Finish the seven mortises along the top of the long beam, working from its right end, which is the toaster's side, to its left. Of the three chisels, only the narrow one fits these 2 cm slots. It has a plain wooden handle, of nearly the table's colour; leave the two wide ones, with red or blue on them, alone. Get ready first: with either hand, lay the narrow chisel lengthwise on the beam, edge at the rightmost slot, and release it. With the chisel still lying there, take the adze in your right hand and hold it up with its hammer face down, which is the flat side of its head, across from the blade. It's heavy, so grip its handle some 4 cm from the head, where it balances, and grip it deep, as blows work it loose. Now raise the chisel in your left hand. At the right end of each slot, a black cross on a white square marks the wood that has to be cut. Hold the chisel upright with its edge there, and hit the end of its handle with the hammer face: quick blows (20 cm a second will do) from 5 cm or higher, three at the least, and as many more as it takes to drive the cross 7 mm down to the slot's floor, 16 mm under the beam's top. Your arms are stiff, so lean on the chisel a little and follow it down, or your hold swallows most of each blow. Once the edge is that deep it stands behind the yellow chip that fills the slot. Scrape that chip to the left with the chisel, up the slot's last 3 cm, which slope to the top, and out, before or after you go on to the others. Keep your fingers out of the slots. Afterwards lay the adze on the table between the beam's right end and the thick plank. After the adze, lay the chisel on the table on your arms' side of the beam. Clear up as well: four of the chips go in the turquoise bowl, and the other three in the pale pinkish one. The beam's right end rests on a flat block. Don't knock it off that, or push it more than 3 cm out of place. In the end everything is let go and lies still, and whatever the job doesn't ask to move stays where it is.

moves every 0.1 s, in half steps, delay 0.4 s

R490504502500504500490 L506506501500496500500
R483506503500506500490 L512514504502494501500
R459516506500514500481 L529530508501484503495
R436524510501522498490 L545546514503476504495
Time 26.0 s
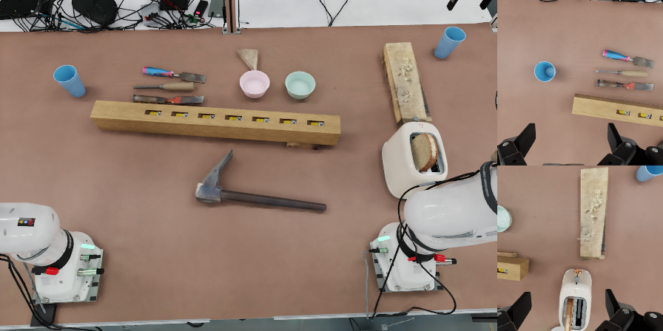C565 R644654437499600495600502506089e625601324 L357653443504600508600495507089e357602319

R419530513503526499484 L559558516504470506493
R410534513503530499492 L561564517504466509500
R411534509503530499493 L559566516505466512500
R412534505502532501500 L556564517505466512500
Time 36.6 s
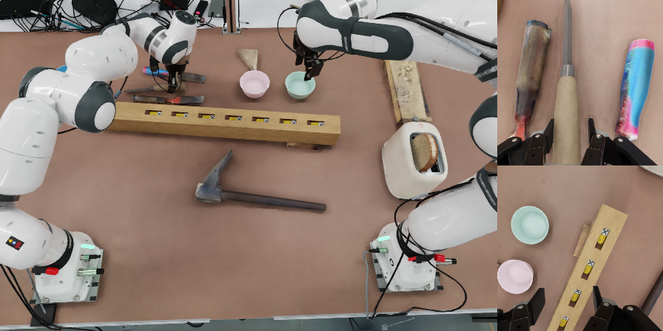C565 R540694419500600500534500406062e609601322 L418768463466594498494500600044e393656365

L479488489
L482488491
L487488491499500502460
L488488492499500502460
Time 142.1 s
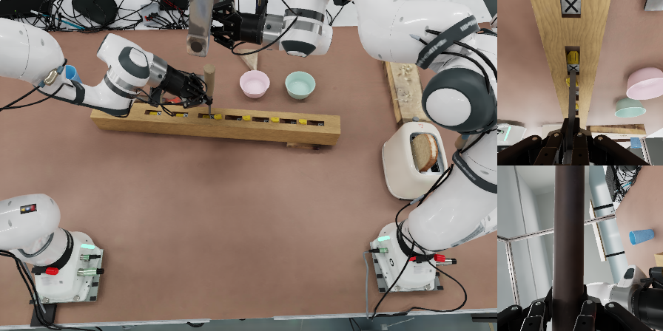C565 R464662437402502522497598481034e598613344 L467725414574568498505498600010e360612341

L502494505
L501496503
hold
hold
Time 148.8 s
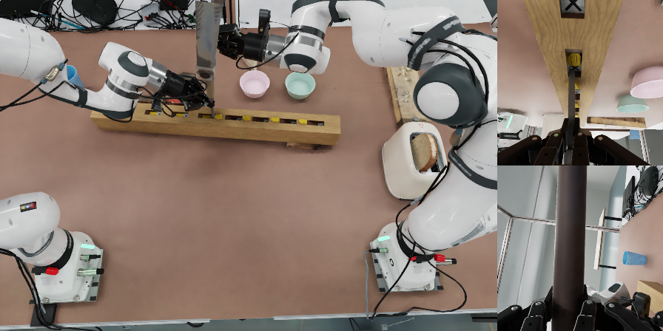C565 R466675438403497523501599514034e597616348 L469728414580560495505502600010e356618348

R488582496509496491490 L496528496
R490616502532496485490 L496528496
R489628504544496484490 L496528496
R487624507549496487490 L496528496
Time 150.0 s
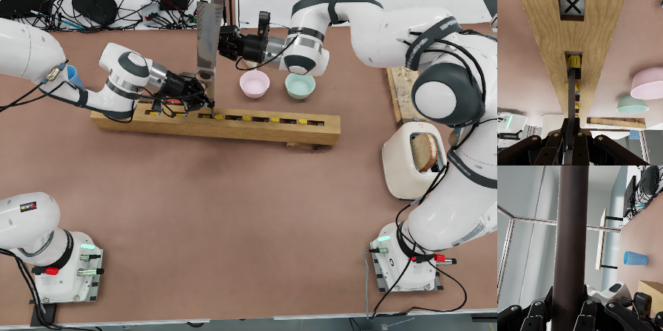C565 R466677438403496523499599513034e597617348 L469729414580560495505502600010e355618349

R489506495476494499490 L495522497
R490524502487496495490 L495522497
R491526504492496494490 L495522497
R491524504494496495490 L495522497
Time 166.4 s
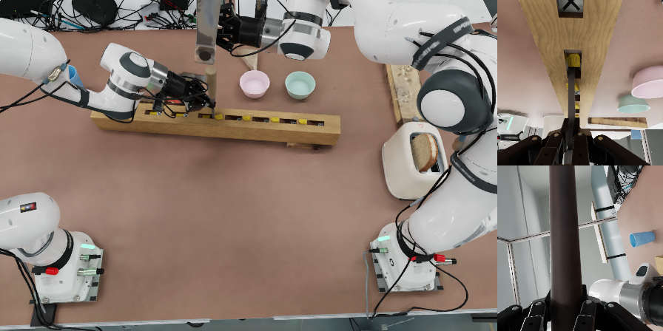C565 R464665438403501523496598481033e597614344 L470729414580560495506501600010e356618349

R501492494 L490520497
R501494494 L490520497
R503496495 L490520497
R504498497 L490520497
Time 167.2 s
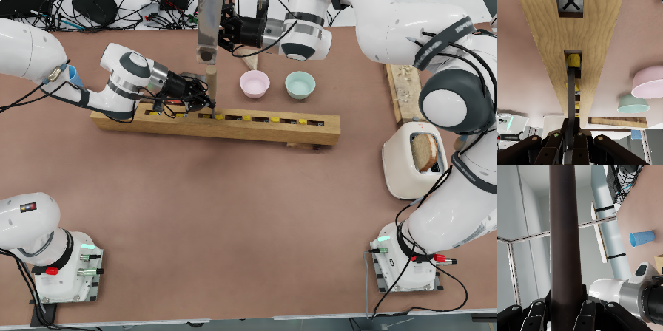C565 R464665438403500523496598481033e597613344 L470729414580560495506501600010e356618349

R496498503 L494492499
R495494502 L494480499
R494492504 L496472500
R494492504 L496466500
R494492504 L497460501
R491492504 L497454501
R491494504 L496456498
R491494504 L491464500499498506490
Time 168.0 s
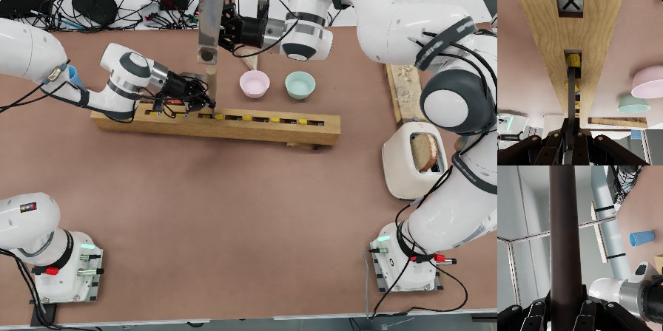C565 R465664437403500523496598481033e597613343 L470729414580560495506501600010e356618349

R491494504 L486472502504498506490
R491494504 L484478501504498506490
R490494506 L485480499504498506490
R490494506 L485480499504498506490
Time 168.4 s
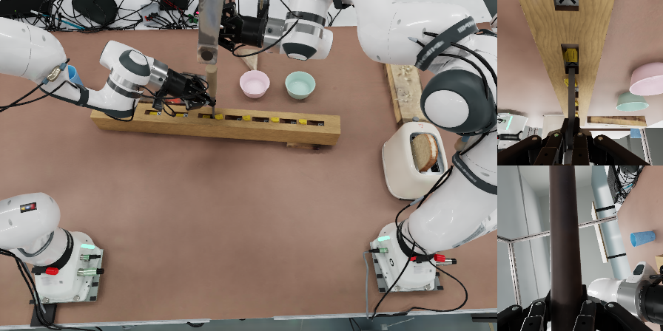C565 R465664437403500523496598481033e597613343 L470727414580560495506500600010e357617348

R491496504 L486480497504500506490
R491500504 L487480495502500505490
R494504504 L487480495502500505490
R494508504 L487482495502500505490
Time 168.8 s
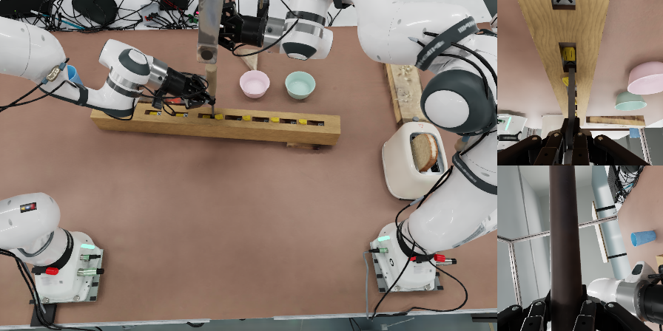C565 R465663437403500523496598481033e597613343 L470726415579561496505499600010e357617347

R496508504 L489486495
R496508504 L492490494
R497506505 L496494494
R497504505 L498500495
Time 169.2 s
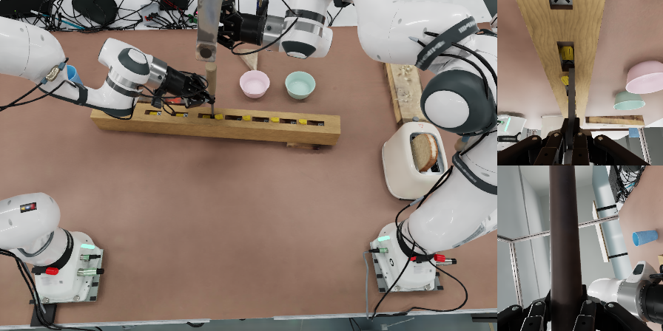C565 R464662438403500523495598481033e597613343 L469725415579561497505498600010e357616346

R498502504 L501502498
L503504499
L504502502
L505502503
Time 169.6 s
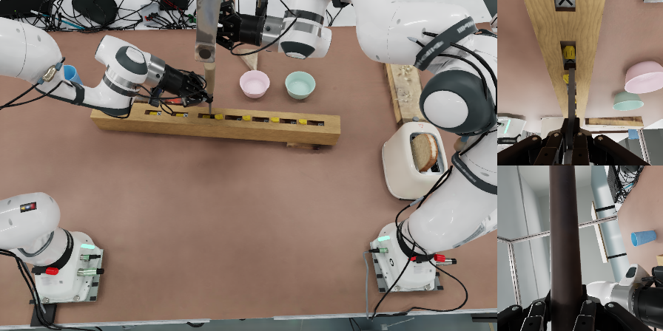C565 R464663438403501523496598481033e597613343 L468723415578563498505498600010e358614343

L505502503
L505502503
L504502504
L504502504
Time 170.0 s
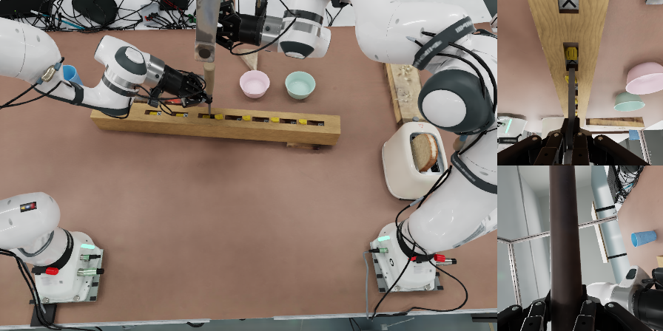C565 R463663438403500523496598481033e597614344 L468723414577563497505498600010e358613343

L504502504
L504500504
L504500506
L504498506
L504498506
L503498504
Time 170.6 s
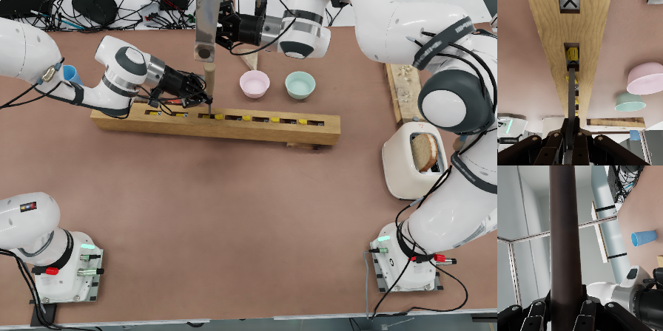C565 R463663438403500523496598481033e597614344 L468724414577563497505499600010e358614343

hold
hold
hold
hold
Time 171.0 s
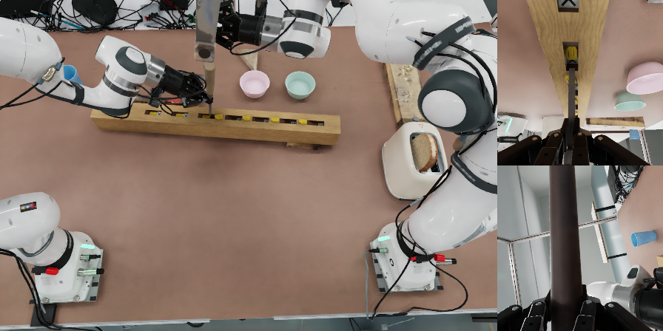C565 R463663438403500523496598481033e597614344 L468724414578563497505499600010e357614343

L500508500
L501514498499500497491
L501520498
L502526496498500495491
L501528498498500495491
L501526498497500492491
L500524500497500492491
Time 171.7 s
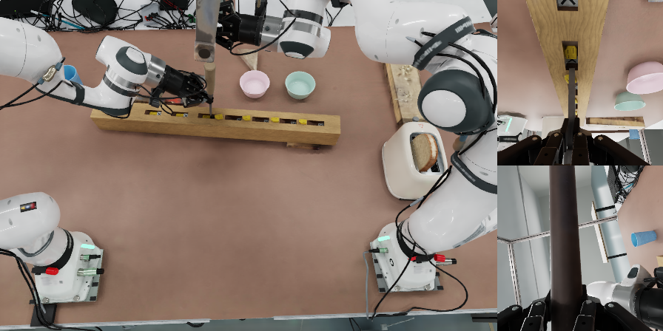C565 R463663438403500523496598481033e597614344 L468724414578562496505499600010e357615344

L502520501497498492491
L504514502499498493491
L503516499501498494491
L504522497
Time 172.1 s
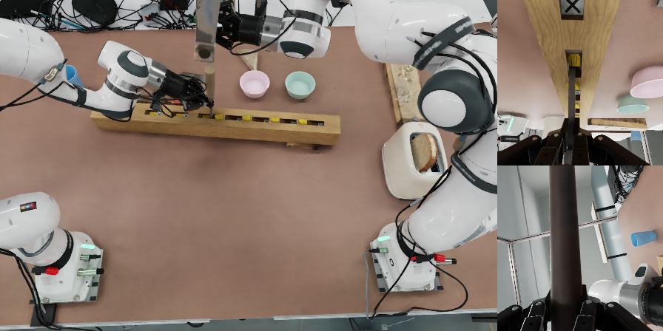C565 R463663438403500523496598481033e597614344 L468728413579561495506501600010e356617347

L504528496500498496491
L504528496
L504528496
L503528495
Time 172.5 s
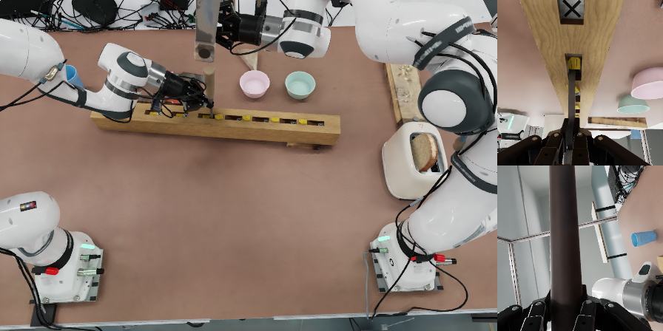C565 R463663438403500523496598481033e597613344 L468729414580559494506502600010e354619349

L503528495
L503528495
L503528495
L503528495
L503528495
R507506504 L503528495
R514512507 L503528495
R512542506517500497490 L503528495
R510566503532498494490 L503528495
R504588502545498491490 L503528495
R496600503549498491490 L503528495
R490606506550500494490 L503528495
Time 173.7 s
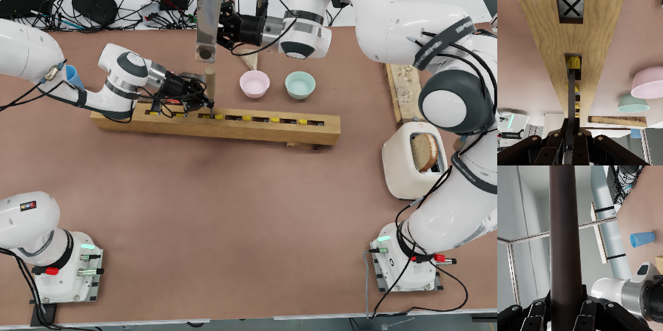C565 R464664438403501524497598482033e597613344 L469729414581559494506502600010e354619349

R488604510550500494490 L503528495
R488526510517502502490 L503528495
R491476509490504502490 L500528496
R491438509467504503490 L501528494
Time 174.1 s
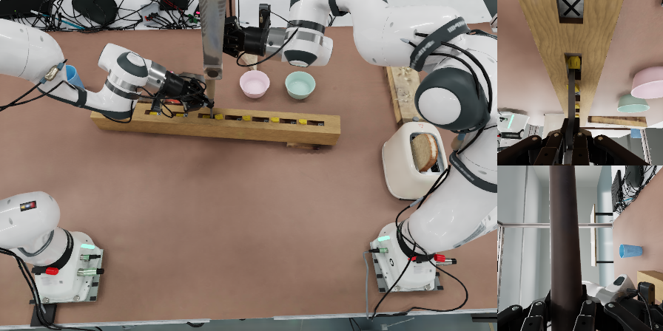C565 R467676437403503522504600506033e596615345 L469729414581559494506502600010e354619349

R492396507453504508490 L501528494
R491408504444502512490 L501528494
R491434500442500513490 L501528494
R492504498475498505490 L501528494
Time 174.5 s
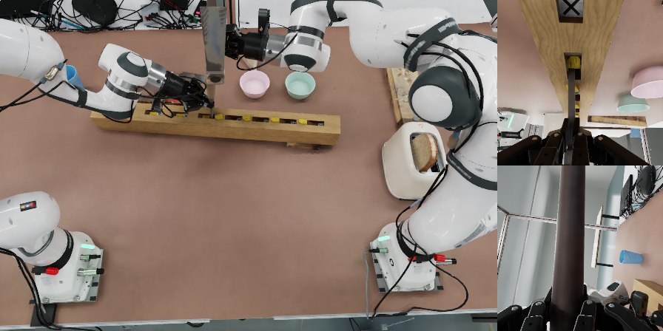C565 R466677438402500522503599514034e596616347 L469729414581559494506502600010e354619349

R492564503506498496490 L501528494
R493604505530498490490 L501528494
R494622508543498490490 L501528494
R493620510547498492490 L501528494
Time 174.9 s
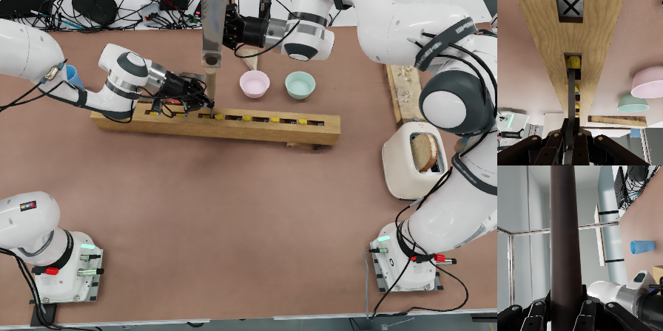C565 R466664438403500524497600491033e597613343 L469729414581558494506502600010e354619349

R491610513550500494490 L501528494
R491528513517502502490 L500528496
R492476512491504500490 L498528495
R493444510468504502490 L499528493
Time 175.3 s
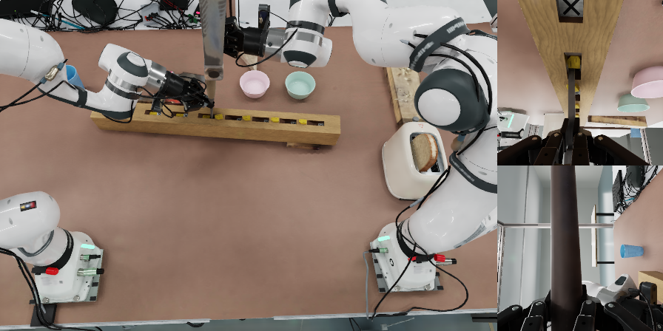C565 R466676437403503522504600506033e596615345 L469729414581558494506502600010e354619349

R492410507452502507490 L499528493
R492426503445502510490 L499528493
R491456500442500513490 L499528493
R493518501475500505490 L499528493
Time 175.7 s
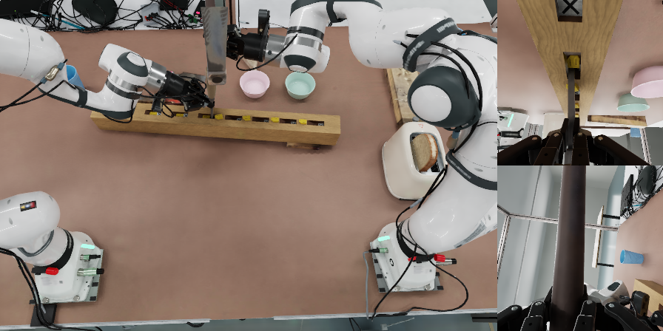C565 R466677438402499522502599514034e595616347 L469729414581558494506502600010e354620350

R494572504506498496490 L499528493
R495606506529500492490 L499528493
R494620508543500490490 L499528493
R493618510547500492490 L499528493
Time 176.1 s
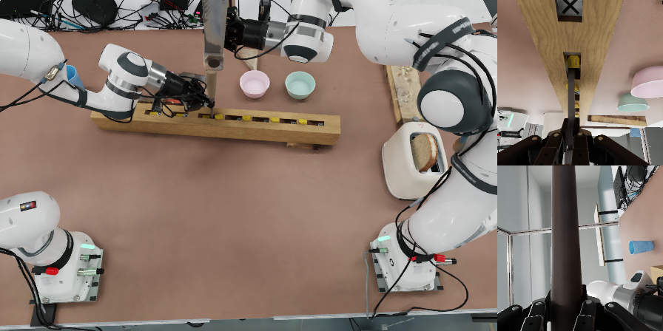C565 R466666438403500523498600491033e597614344 L469729414581558494506502600010e354620350

R491608513550500494490 L499528493
R494540512519502498490 L497528492
R495498511490504497466 L497528492
R495454511467504499466 L497528492
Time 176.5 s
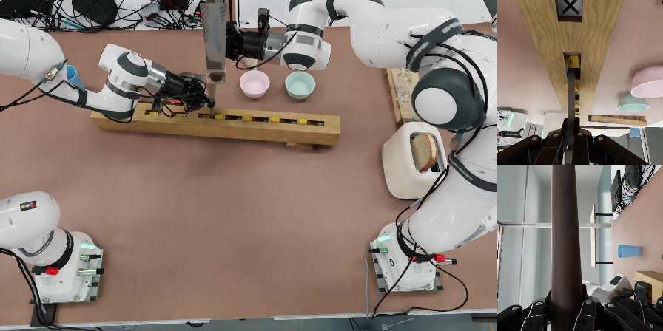C565 R466678437403502522503600506033e596616346 L469729414581558494506502600010e354620350

R495404511453504503466 L497528492
R495404506446502509467 L497528492
R492418503442500513467 L497528492
R494456499457498510467 L497528492
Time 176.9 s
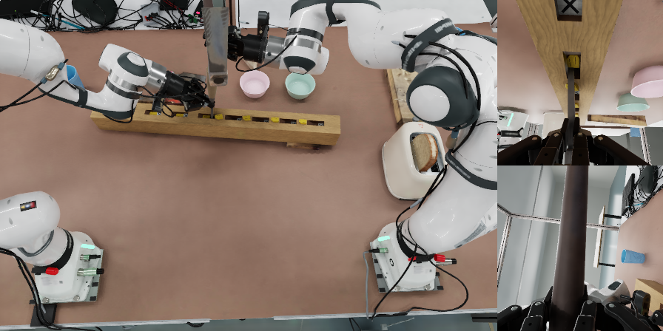C565 R466678438402498522501599514034e595617348 L469729414581558494505503600010e354620350

R493492501473498504490 L497528492
R495514506486500502490 L497528492
R495518509491500500490 L497528492
R495516509493500501490 L497528492
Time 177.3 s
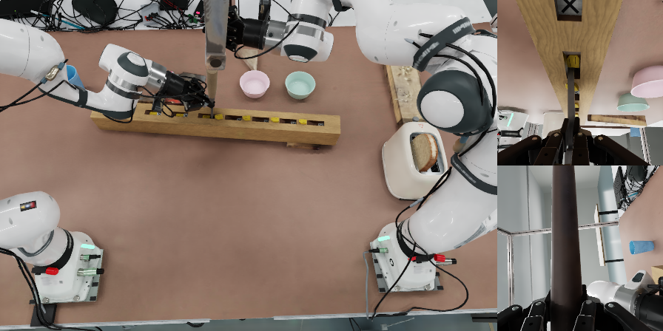C565 R466665438403499523497599490033e597613343 L469729414581558494505503600010e354620350

R493512510493500501490 L497528492
R493508510493500501490 L497528492
R495504509 L497528492
R495498509 L497528492
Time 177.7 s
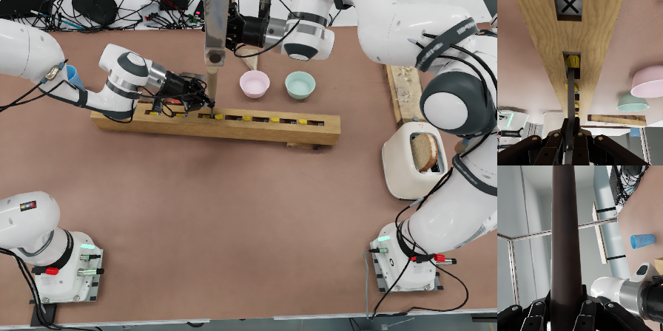C565 R466664438403500523497599484033e597612342 L469729414581558494505503600010e354620350

R495494509 L497528492
R496494504 L497528492
R495496502 L497528492
L497528492
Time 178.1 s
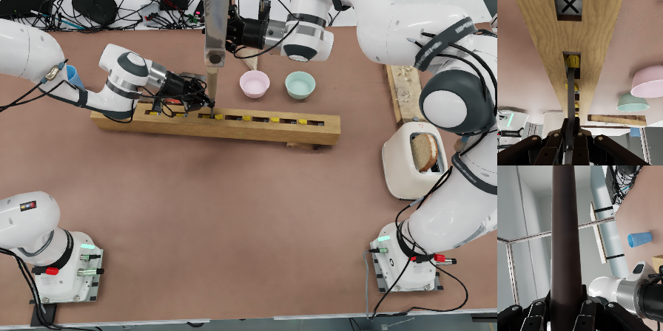C565 R466666438403501523497598481033e597613343 L469729414581558494505503600010e354620350

L497528492
L497528492
L497528492
L497528492
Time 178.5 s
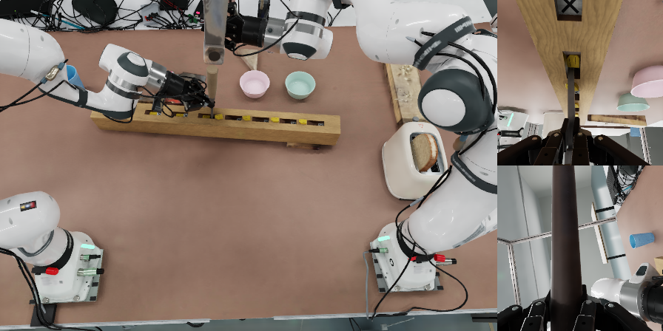C565 R465665439403500523496598481033e597614344 L469729414581558494505503600010e354620350

L497528492
L497528492
L497528492
R498500499 L492520494
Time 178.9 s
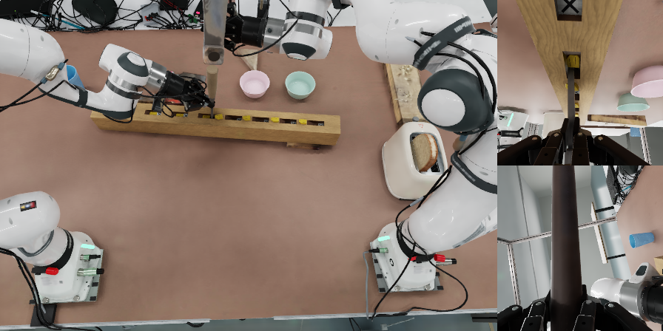C565 R465665439403501523496598481033e597614344 L469729414581558494505503600010e354620350

R493498501 L488512496503500499490
R483498503 L482502500
R472496506 L478490504505502498490
R462496508501502498490 L466490505
R456498511 L459488502
R453498512499502497490 L454484497
R453498514 L453484492
R454498515498504499490 L448480492
R454498515 L444478492504502504490
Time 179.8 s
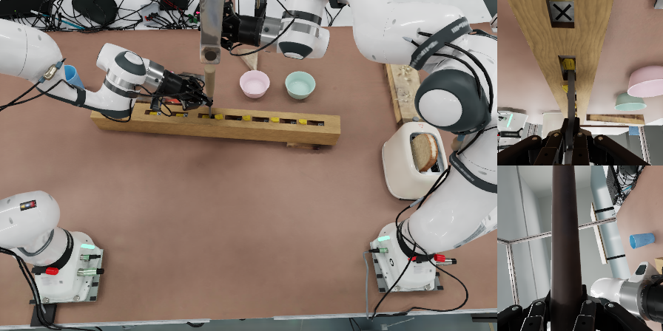C565 R462665439403501524497598481033e596615345 L467729416582557495505501600010e353620350

R456498516498504499490 L442476491505502507490
R454496515 L440478490505500507490
R454496515499504497490 L437486491505500507490
R454496515 L437492491505500507490
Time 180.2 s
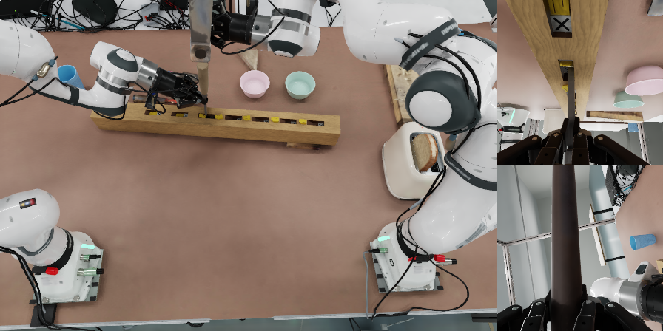C565 R456664440403503525498598481033e592617347 L463727417583555494506502600010e350619349

R453498514 L448496483504502506490
R453498514499502497490 L458500481502502505491
R452500516 L474478476502504505491
R453500517499504497490 L485458477502504505491
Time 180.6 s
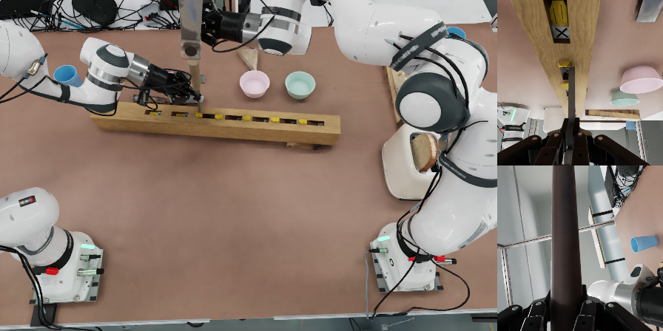C565 R451664442404504526499598480033e589620348 L457724418583555495506501600010e349616345

R452500516 L466458483504502513491
R454500515 L447468489505500521491
R462502512 L445482488503498520491
R467502512501504498490 L444500483502498519491
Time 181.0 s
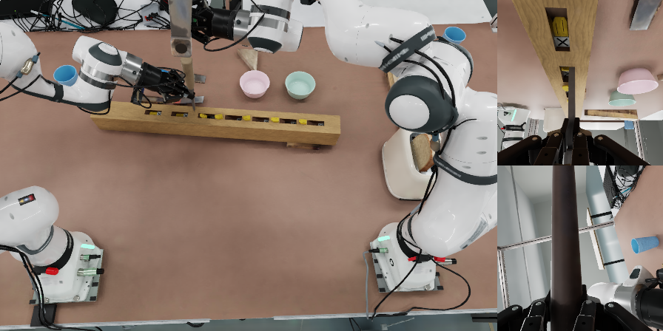C565 R445663443404506527500598479033e585624350 L453722419583555495505501600010e348614343

R469504513 L449516481500498518491
R471502512 L454522481498498517491
R476502508 L462520483497498514491
R479504505 L471518486499498511491
